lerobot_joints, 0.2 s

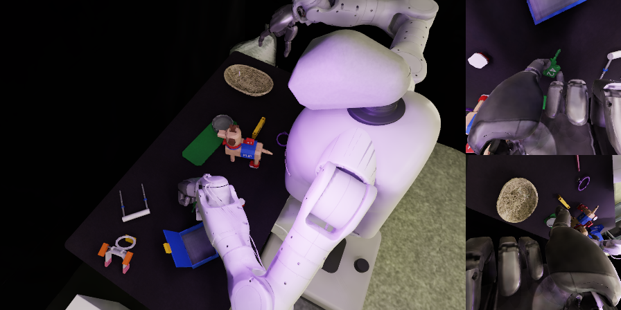R joints 105 -86 -4 108 -101 38 3, 423 -361 276, 0 0 -100, -100 0 0, 94, tips -64 -41 199, -64 -156 198, -26 -77 96, -5 -81 91, 14 -87 80. L joints 16 -61 55 114 -144 36 -14, 384 283 61, 6 28 -96, 99 -10 3, 26, tips -41 79 195, -42 114 196, -22 72 103, -2 75 100, 16 82 87. Camera 62 534 1045, 27 -43 -86, -85 -53 0
{"right_j1.pos": 105.4, "right_j2.pos": -86.3, "right_j3.pos": -3.8, "right_j4.pos": 108.4, "right_j5.pos": -100.5, "right_j6.pos": 37.9, "right_j7.pos": 2.6, "right_grip.pos": 100, "right_thumb_x.pos": -63.6, "right_thumb_y.pos": -41.1, "right_thumb_z.pos": 199.4, "right_index_x.pos": -64.4, "right_index_y.pos": -156.2, "right_index_z.pos": 198.4, "right_middle_x.pos": -25.5, "right_middle_y.pos": -76.7, "right_middle_z.pos": 96.0, "right_ring_x.pos": -5.2, "right_ring_y.pos": -81.2, "right_ring_z.pos": 91.5, "right_little_x.pos": 14.0, "right_little_y.pos": -86.7, "right_little_z.pos": 80.5, "left_j1.pos": 15.6, "left_j2.pos": -60.8, "left_j3.pos": 55.3, "left_j4.pos": 114.3, "left_j5.pos": -143.9, "left_j6.pos": 35.9, "left_j7.pos": -14.4, "left_grip.pos": 27, "left_thumb_x.pos": -41.5, "left_thumb_y.pos": 79.0, "left_thumb_z.pos": 195.4, "left_index_x.pos": -42.0, "left_index_y.pos": 113.9, "left_index_z.pos": 195.8, "left_middle_x.pos": -21.9, "left_middle_y.pos": 71.8, "left_middle_z.pos": 102.9, "left_ring_x.pos": -2.0, "left_ring_y.pos": 75.2, "left_ring_z.pos": 100.0, "left_little_x.pos": 16.0, "left_little_y.pos": 82.4, "left_little_z.pos": 87.4}

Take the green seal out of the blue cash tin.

{"right_j1.pos": 105.4, "right_j2.pos": -86.3, "right_j3.pos": -3.8, "right_j4.pos": 108.4, "right_j5.pos": -100.5, "right_j6.pos": 37.9, "right_j7.pos": 2.6, "right_grip.pos": 100, "right_thumb_x.pos": -63.6, "right_thumb_y.pos": -41.1, "right_thumb_z.pos": 199.4, "right_index_x.pos": -64.4, "right_index_y.pos": -156.2, "right_index_z.pos": 198.3, "right_middle_x.pos": -25.6, "right_middle_y.pos": -76.7, "right_middle_z.pos": 96.0, "right_ring_x.pos": -5.2, "right_ring_y.pos": -81.2, "right_ring_z.pos": 91.5, "right_little_x.pos": 14.0, "right_little_y.pos": -86.7, "right_little_z.pos": 80.5, "left_j1.pos": 30.4, "left_j2.pos": -53.3, "left_j3.pos": 44.6, "left_j4.pos": 104.2, "left_j5.pos": -148.4, "left_j6.pos": 36.6, "left_j7.pos": -9.9, "left_grip.pos": 9, "left_thumb_x.pos": -41.6, "left_thumb_y.pos": 78.7, "left_thumb_z.pos": 195.5, "left_index_x.pos": -42.0, "left_index_y.pos": 113.9, "left_index_z.pos": 195.8, "left_middle_x.pos": -21.9, "left_middle_y.pos": 71.8, "left_middle_z.pos": 102.9, "left_ring_x.pos": -2.0, "left_ring_y.pos": 75.2, "left_ring_z.pos": 100.0, "left_little_x.pos": 16.0, "left_little_y.pos": 82.4, "left_little_z.pos": 87.4}
